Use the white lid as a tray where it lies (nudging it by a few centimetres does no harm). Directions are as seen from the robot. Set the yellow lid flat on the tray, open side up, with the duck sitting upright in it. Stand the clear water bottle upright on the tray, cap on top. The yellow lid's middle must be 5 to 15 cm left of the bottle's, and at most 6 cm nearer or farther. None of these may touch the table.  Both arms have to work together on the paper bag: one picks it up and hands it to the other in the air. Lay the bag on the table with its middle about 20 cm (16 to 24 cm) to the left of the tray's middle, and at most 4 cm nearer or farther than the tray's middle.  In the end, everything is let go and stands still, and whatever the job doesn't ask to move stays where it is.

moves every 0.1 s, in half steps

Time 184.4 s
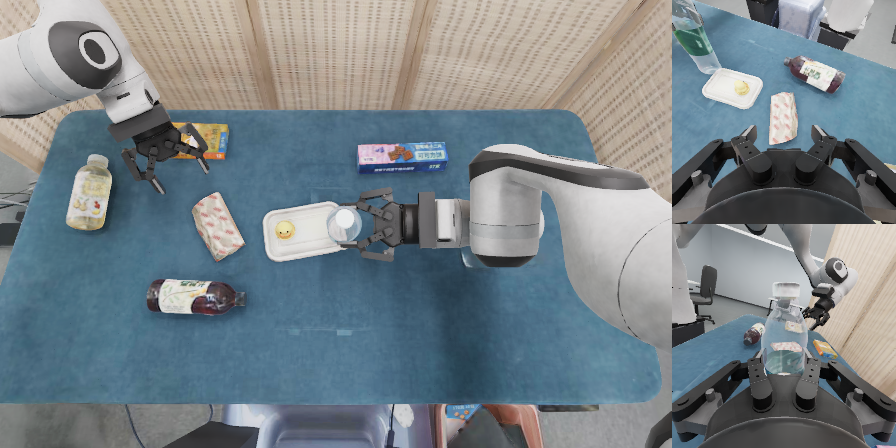C569 R500654308401515505501476597055e566550231 L423662332529582450413500450085e407563254

R474484527475526507490
R475486524477522506490
R477486523481518507490
R477488525485514506490
R479492525489512504490
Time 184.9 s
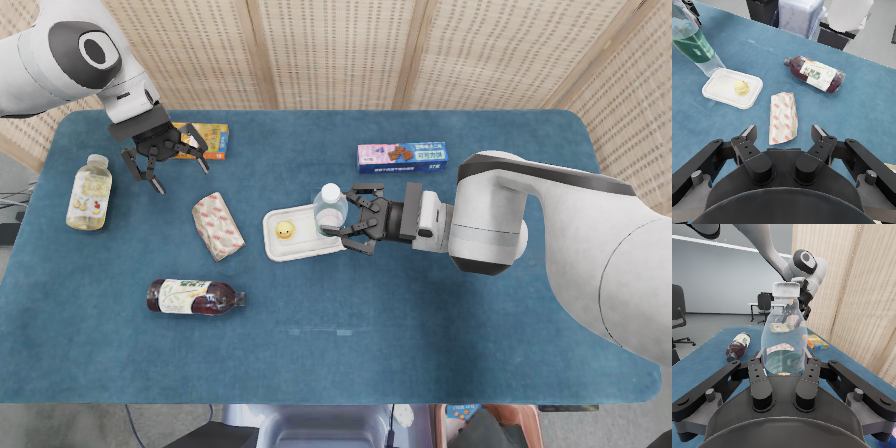C569 R494653315403513520520495598055e563549230 L423662332529582450413500450085e407563254

R487492516494506502490
R490494512497504503490
R492498514497504503490
R488498515497504503490
R488498513496502501490
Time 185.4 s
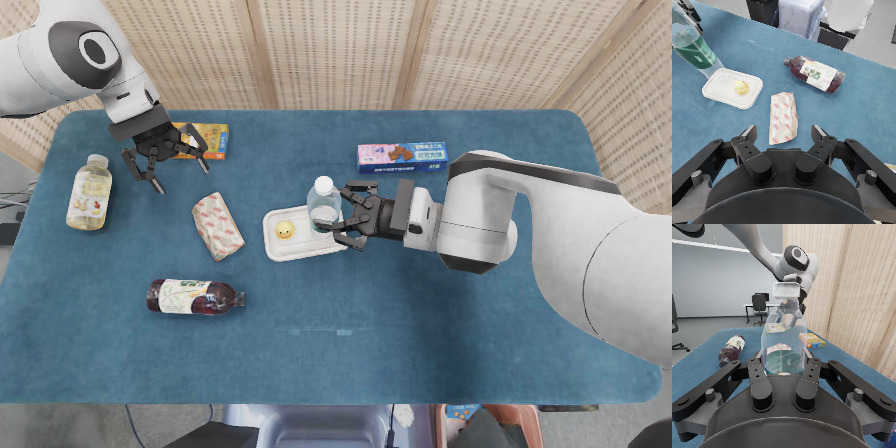C569 R491654317404513524524498597055e562550231 L423662332529582450413500450085e407563254

R491498512
R495502508
R494506507499502504490
R496502506
R498494505
